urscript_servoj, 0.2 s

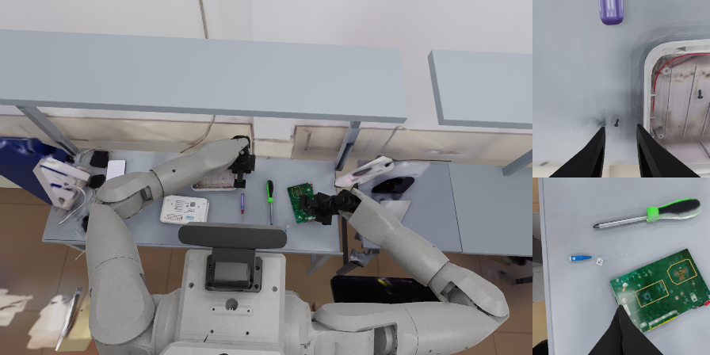R joints -19 -69 51 116 -16 -28 46, 405 -208 119, 6 50 -87, 100 -8 3, 0. L joints 58 28 -86 -77 -38 -36 70, 587 54 40, -1 2 -100, -1 100 2, 28. Camera 13 -48 1372, 38 0 -92, 5 -100 2
servoj([-0.3372, -1.2089, 0.8895, 2.0259, -0.2778, -0.4966, 0.7954]) # right
rq_move(255) # right
servoj([1.0098, 0.4815, -1.5052, -1.3384, -0.6683, -0.6268, 1.2181]) # left
rq_move(176) # left

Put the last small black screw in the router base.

servoj([-0.3362, -1.2089, 0.8917, 2.0251, -0.2819, -0.4980, 0.8031]) # right
servoj([1.0175, 0.4820, -1.4985, -1.3398, -0.6688, -0.6165, 1.2188]) # left
rq_move(174) # left
